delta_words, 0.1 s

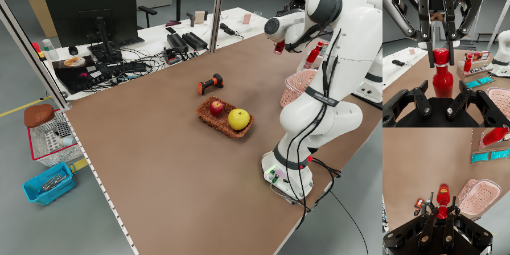R 593 383 1156, -18 93 -33, 88 -1 -48, 27. L 600 468 1163, 59 42 69, 76 0 -65, 88. Camera 768, 5 75 66, 100 -7 0

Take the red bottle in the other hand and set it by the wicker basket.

R right 0 close 26 L left 2 away 1 tipaway 0 close 39
